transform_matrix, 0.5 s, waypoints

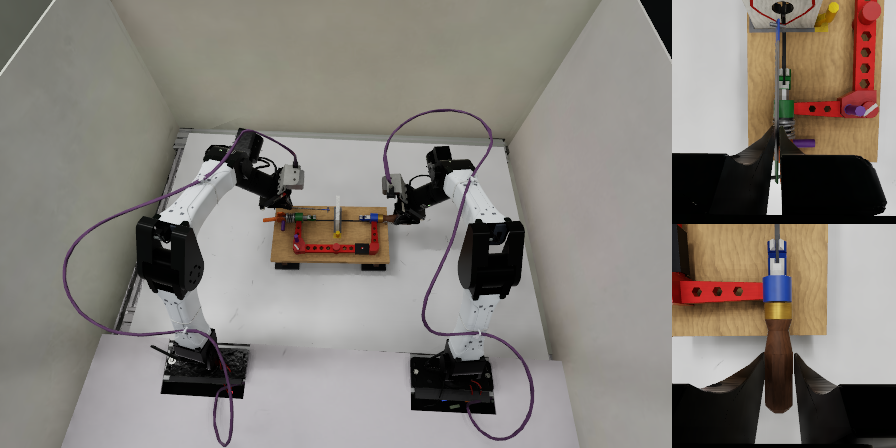R 393 -167 99, -3 71 -70, 100 2 -1, 26. L 387 125 150, 4 -73 -68, -100 -3 -3, 4. Camera -108 -23 984, 47 2 -88, 5 -100 0
right matrix: -0.009 1.000 -0.025 0.393 0.704 0.024 0.709 -0.167 0.710 -0.012 -0.704 0.099; gripper: 0.026
left matrix: 0.003 -0.999 0.041 0.387 -0.682 -0.032 -0.731 0.125 0.732 -0.025 -0.681 0.150; gripper: 0.004

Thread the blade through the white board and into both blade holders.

right matrix: -0.005 1.000 -0.021 0.392 0.705 0.019 0.709 -0.166 0.709 -0.012 -0.705 0.098; gripper: 0.014
left matrix: 0.022 -0.999 0.031 0.384 -0.684 -0.038 -0.728 0.122 0.729 -0.005 -0.684 0.149; gripper: 0.000
